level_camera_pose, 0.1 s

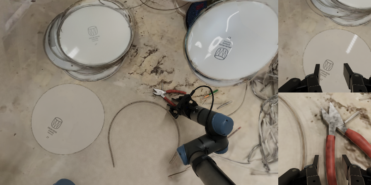R 178 772 69, -45 82 35, 62 0 78, 40. L -499 391 -75, 3 89 46, 100 -2 -2, 40. Camera 794, -1 99 17, 100 1 0
R544693267455582535562500578040 L375598231503589546600498498040

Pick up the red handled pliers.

R544694267455582535562500578040
